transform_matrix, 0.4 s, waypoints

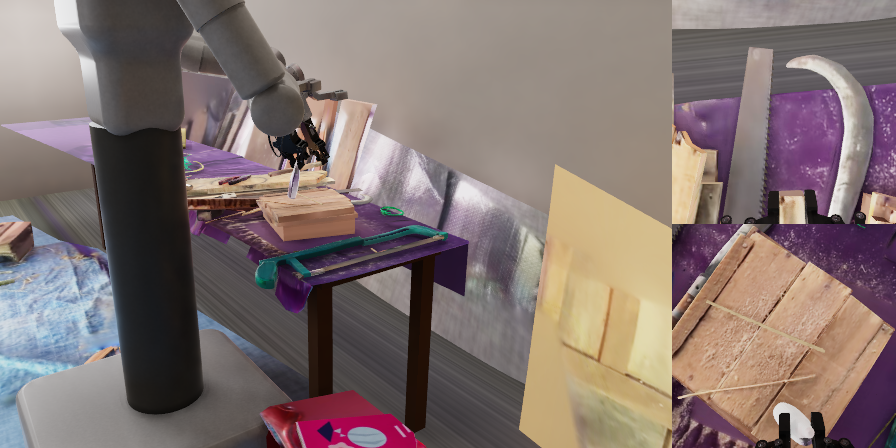R 369 16 185, 42 18 -89, 32 -95 -4, 15. L 590 229 127, 42 -4 -91, -9 -100 0, 18. Camera -376 -1157 500, 56 76 -32, 81 -59 0
right matrix: 0.849 0.319 0.421 0.369 0.268 -0.947 0.178 0.016 0.455 -0.038 -0.889 0.185; gripper: 0.015
left matrix: 0.903 -0.089 0.421 0.590 -0.081 -0.996 -0.037 0.229 0.422 -0.001 -0.907 0.127; gripper: 0.018

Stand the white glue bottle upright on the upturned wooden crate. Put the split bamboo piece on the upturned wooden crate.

right matrix: 0.849 0.317 0.423 0.369 0.265 -0.948 0.178 0.016 0.457 -0.038 -0.889 0.169; gripper: 0.000
left matrix: 0.884 -0.212 0.417 0.582 -0.194 -0.977 -0.085 0.210 0.425 -0.006 -0.905 0.127; gripper: 0.000
